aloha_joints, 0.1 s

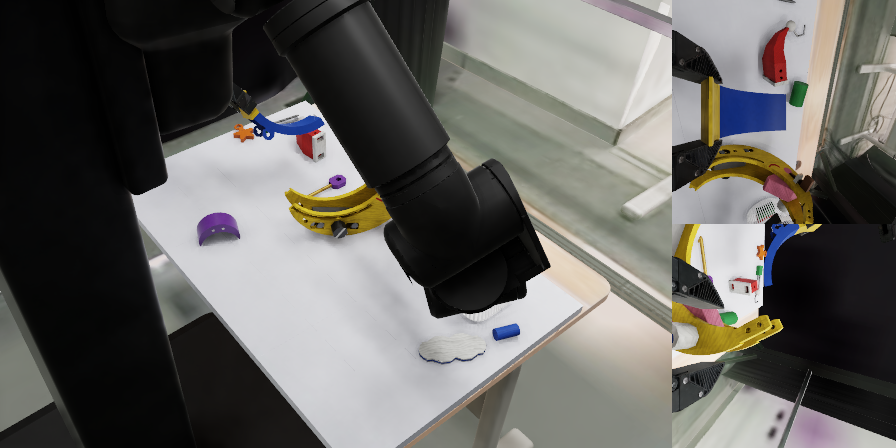R joints -15 -42 67 -69 -18 -44 8, 358 -48 175, 45 88 -18, 88 -40 24, 57. L joints 59 42 17 -129 58 30 -8, 224 252 177, 54 -47 -70, -18 -88 45, 61. Camera -320 -720 898, 45 58 -68, 79 -61 0
[1.027, 0.733, 0.300, -2.258, 1.013, 0.532, -0.140, 0.56, -0.260, -0.741, 1.165, -1.209, -0.310, -0.773, 0.144, 0.53]

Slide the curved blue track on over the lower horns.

[1.027, 0.733, 0.300, -2.258, 1.013, 0.532, -0.140, 0.18, -0.269, -0.724, 1.167, -1.203, -0.306, -0.762, 0.146, 0.53]
